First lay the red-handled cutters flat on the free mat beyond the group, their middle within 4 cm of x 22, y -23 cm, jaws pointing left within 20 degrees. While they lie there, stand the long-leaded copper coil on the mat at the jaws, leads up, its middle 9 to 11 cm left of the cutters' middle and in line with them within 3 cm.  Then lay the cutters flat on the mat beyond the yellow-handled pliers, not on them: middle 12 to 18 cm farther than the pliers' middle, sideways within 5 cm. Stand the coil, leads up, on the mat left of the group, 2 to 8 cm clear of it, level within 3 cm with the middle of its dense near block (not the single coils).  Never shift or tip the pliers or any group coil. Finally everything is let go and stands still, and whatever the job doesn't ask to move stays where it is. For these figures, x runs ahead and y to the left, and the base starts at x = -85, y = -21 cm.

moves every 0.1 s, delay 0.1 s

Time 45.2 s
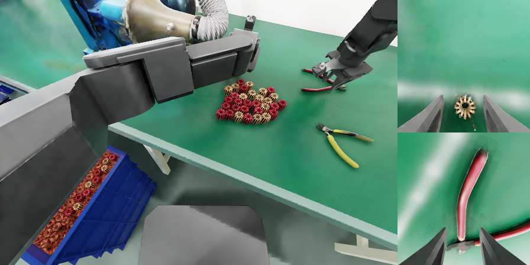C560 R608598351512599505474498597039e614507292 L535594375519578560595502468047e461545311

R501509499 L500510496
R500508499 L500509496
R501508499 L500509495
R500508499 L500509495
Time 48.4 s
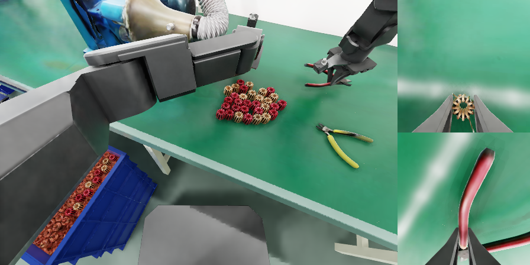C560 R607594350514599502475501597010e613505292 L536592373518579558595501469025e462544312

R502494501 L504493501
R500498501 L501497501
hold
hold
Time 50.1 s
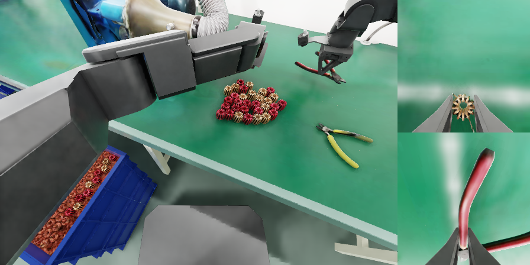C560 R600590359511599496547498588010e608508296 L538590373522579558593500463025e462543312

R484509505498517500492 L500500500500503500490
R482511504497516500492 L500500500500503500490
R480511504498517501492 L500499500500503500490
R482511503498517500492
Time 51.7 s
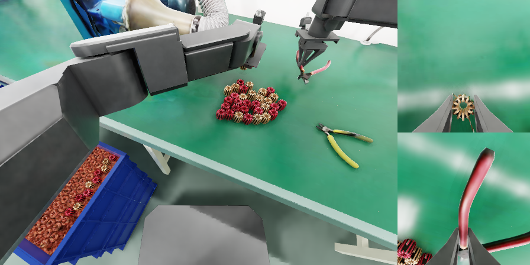C560 R585590368500599488600499495010e599510303 L539590372530579554587500451025e458541313

R479511501499516501491 L499500500500503500490
R480512500499517501492 L500500500500503500490
R480511500498517501492 L498500501
R479510500498517501492 L501499500500502500490
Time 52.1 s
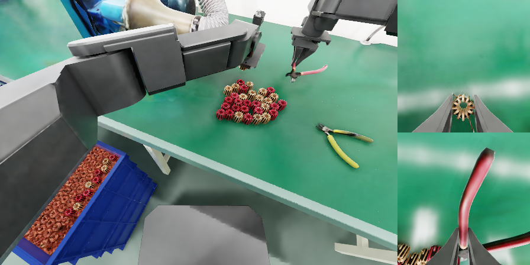C560 R580590369496599489595500469010e595511305 L539590372531579553586500449025e457541313

R479510502499518500492 L501499500500503500490
R482510501499518500492
R483511501498518501492 L498500501500502500490
R482511500498519501492
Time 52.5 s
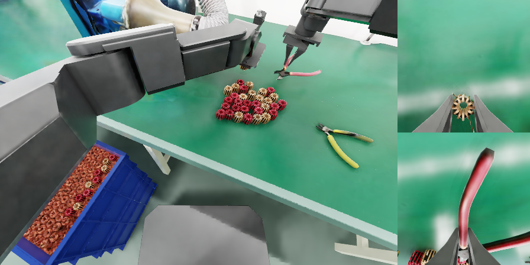C560 R574590370493599490584501445010e592513307 L539590372533579552585500447025e457541313

R482511501499519500492e489522505
R481510500499518501492e490524504
R478512499498519503491 L501500500500502500490
R480515499498518501492
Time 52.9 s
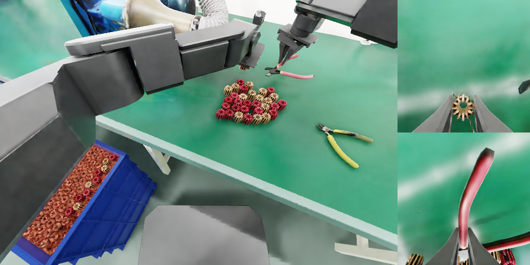C560 R570590371491599493565501424010e589518308 L539590372533579552584500446025e456540313

R481517500498517502492
R485518497497510503492
R492520496497504501492e493521501
R496518496e495519500
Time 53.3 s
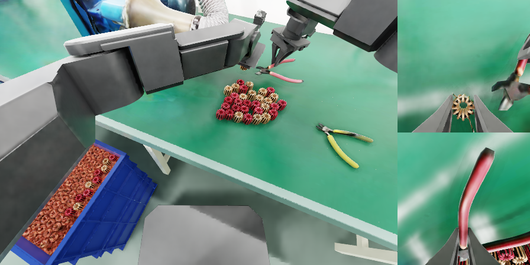C560 R566592372490599496551502414010e586523309 L540590372534579552584500445025e456540313

R491521494497502503492 L500500500500501500490
R491521494497501501492
R493519495
R494518495
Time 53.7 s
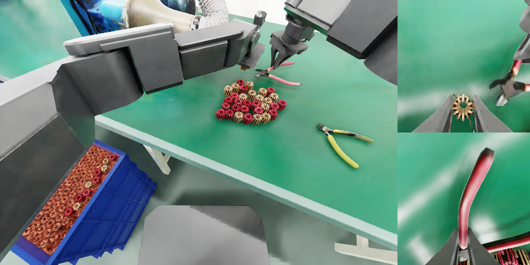C560 R566596372488599496549502413010e586526309 L540590372534579551583500444025e456540313

R494517495
R494515495
R494513495
R494512495
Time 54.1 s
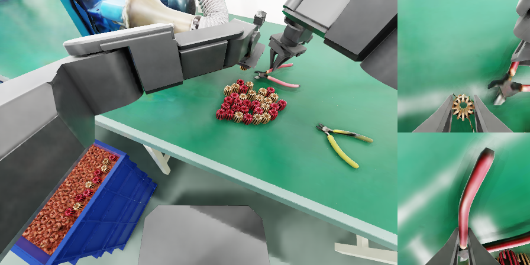C560 R566597372488599496549502413010e585528309 L540590372534579551583500444025e456540313

R494512495
R494512495
R494512495
R495509496
R498504498
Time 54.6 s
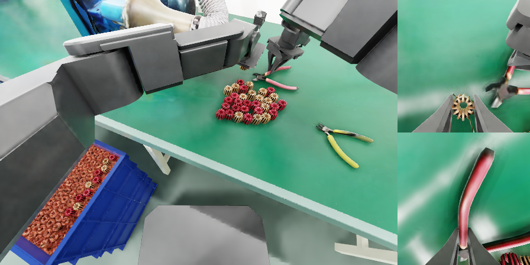C560 R564600371488599494549501413010e585529309 L540590372534579551583500444025e456540313

hold
hold
R500500500500500500530
R500500500500500500530
R500500500500500500524
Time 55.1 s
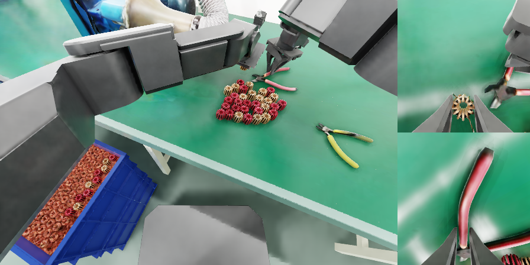C560 R564600371488599494549500413024e584529309 L540590372534579551583500444025e456540313

R500500500500500500505
hold
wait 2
R501487500
R502477500
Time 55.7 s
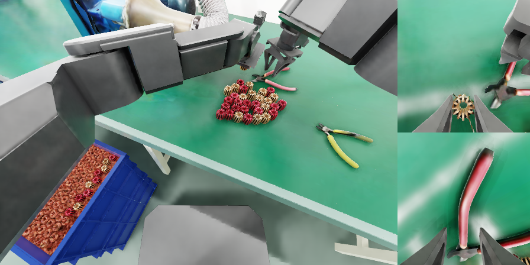C560 R564600370488599494549500413038e584529309 L540590372534579551583500444025e456540313

R503473502
R505469506 L505504498498500502490
R510473504 L508508497497500503490
R513479502 L510509497497500503490
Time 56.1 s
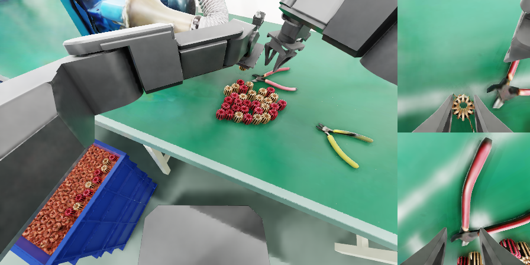C560 R563594371488599493549500413038e584525310 L538591373532580551584501445025e457540313

R511482502 L516506494497502501490
R508483502 L514503494498502501490
R507486502 L507505497
R507489501 L505506498
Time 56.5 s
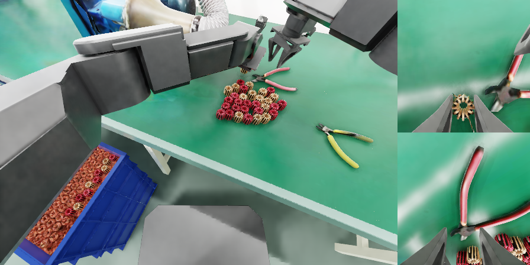C560 R564591371488599493549500413038e585522309 L541594372531582548583501445025e460540313

R507491501 L506507497
R507491501 L508509495
R507491501 L508508493
R507491501 L507507493
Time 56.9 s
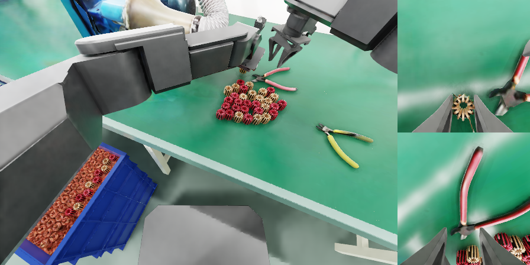C560 R564590371488599493549500413038e585522309 L540595374530582549584502445025e461540313

R506493501 L507507493
R502496501 L506507492
L507507492
L507507492
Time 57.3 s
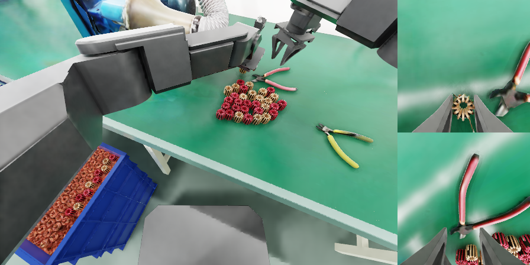C560 R566588371489599494549500413038e587521309 L540595374530582549584502445025e461540313

L506505493
L504501496
L501500499
hold
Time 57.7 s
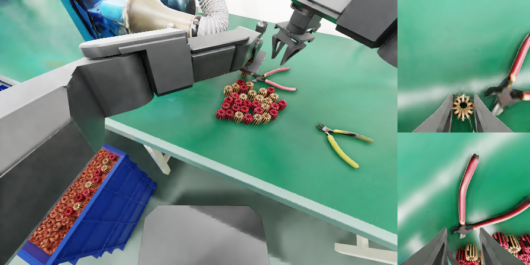C560 R566588371489599494549500413038e587521309 L542597372530583547583501445025e462541312

hold
L501495499
L500490499
L503492500
L506495500
L505496500
L504498501
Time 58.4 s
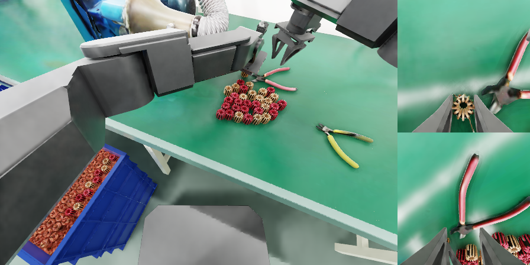C560 R566588371489599494549500413038e587521309 L543596371530583547583501444025e462541312

L501501502
L499501503
L498501503
L498501502
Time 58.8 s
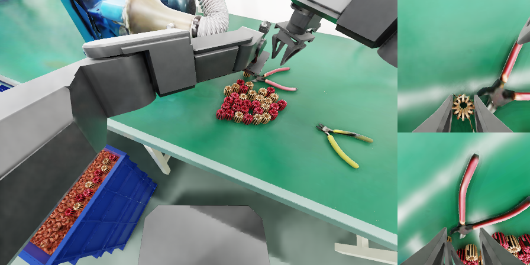C560 R566588371489599494549500413038e587521309 L544596371531582547583501444025e463541312

L498501502
L498501502
L498501502
L499501502
L499500501
hold
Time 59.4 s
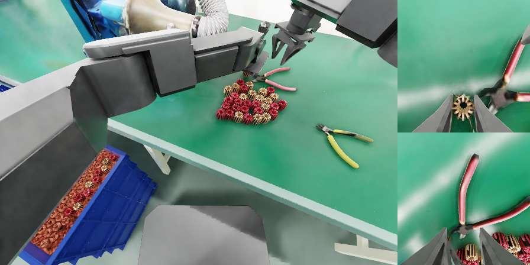C560 R566588371489599494549500413038e587521309 L544597371531583547583501444025e463541312

hold
L500499500499500500521
L500499500499500500521
L500499501500500500516
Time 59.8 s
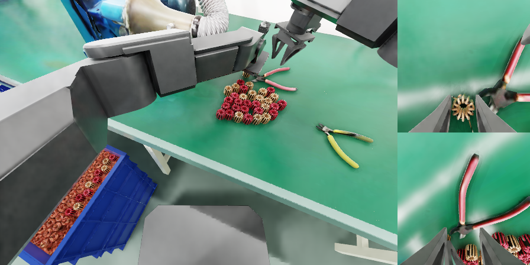C560 R566588371489599494549500413038e587521309 L544597371531583547583501444036e463541312

hold
hold
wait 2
L498486497
L495475494
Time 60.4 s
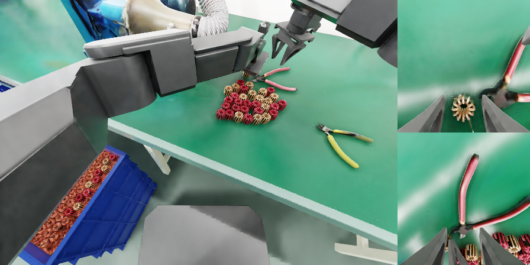C560 R566588371489599494549500413038e587521309 L543597371530583547583501445044e463541312

L498466492
L496464494502502498500
L496476498
L498487499
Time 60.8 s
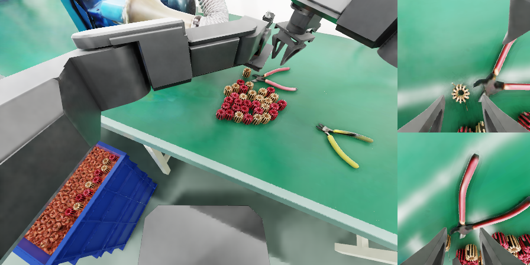C560 R566588371489599494549500413038e587521309 L543589368530583547583501444044e461538313

L500493499
L500494499
L500494499
L500494499
L499494500
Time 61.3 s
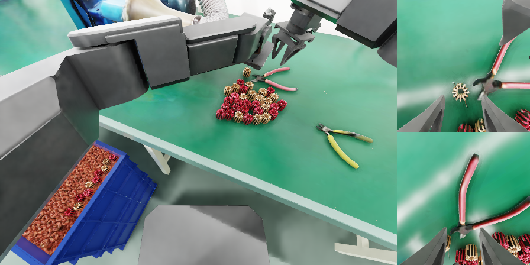C560 R566588371489599494549500413038e587521309 L543588368531583547582501443044e460537314

L498495501
L499497501
hold
hold
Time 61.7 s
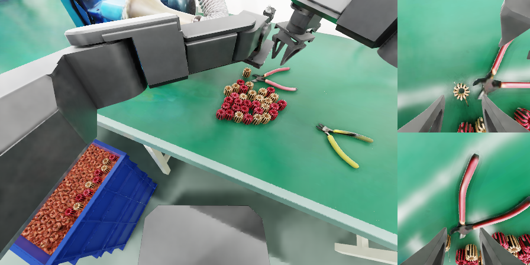C560 R566588371489599494549500413038e587521309 L542586368531583547582501443044e459537314

hold
R499508500 L501507502
R498516500 L501514504
R498516498 L499515503
R497522496 L496520504499498501500
R496524497 L498523502
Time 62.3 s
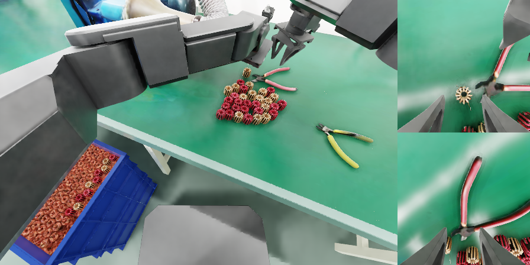C560 R566590372489599496550502413038e587522309 L542587370532582548582501443044e459537314

R495523497 L498524502
R496520496 L499521501
R498517497 L501517500
R498517497 L502517499
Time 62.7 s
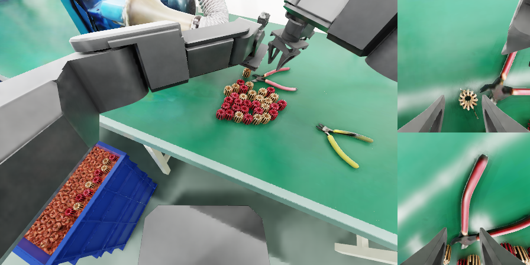C560 R565594372489599495550502413038e585525309 L542591371532581548583500444044e459539313

R498517497 L501518499500499501500
R496518496 L500518499
R497517496 L500518498
R498514496 L500514499
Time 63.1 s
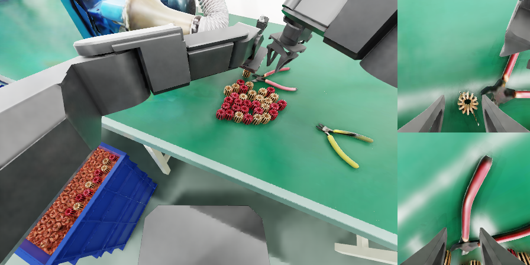C560 R565597372489599495550502413038e585527309 L542594372533581549583500444044e460541313

R498511497 L501512498
R499509497 L501511497
R498509497 L501511497
R498509497 L500508498
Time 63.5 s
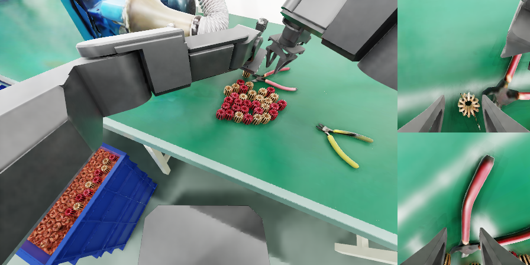C560 R565598372488599495549502413038e584528309 L542595372532581548583500444044e461541313

R498509496 L500503500
R499508497
R500504498
hold
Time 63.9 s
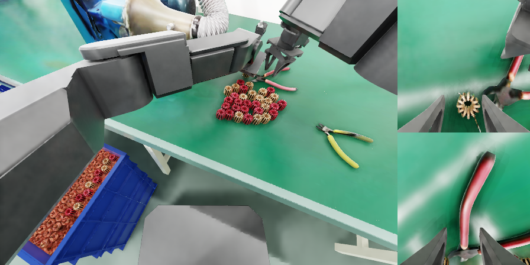C560 R565600371488599494549501413038e584529309 L542597371532582548583501444044e461542312

hold
hold
R499500500500500500492 L500500500500500500492
R499500500500500500492 L500500500500500500492
R499500500500500500485 L500500500500500500485
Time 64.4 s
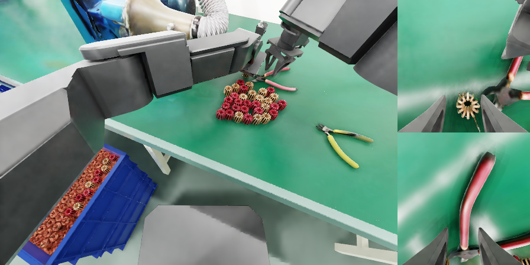C560 R564600371488599494549501413032e584529309 L542597371531582548583501444039e461542312

R501500500500500500485 L500500500500500500485
R501500500500500500485 L499500500500500500485
R501500499499500500490 L499500500500500500485
R501500499499500500492 L499500500500500500492
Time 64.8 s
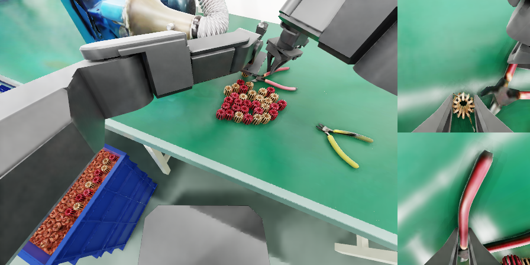C560 R564600371488599494549501413011e584529309 L542597371532582548583501444025e461542312

R502500501500500500493 L499500500500500500492
R502500500500500500495 L499500500500500500492
R502500500500500499495
R505489498 L500491500
R508479496 L500483500
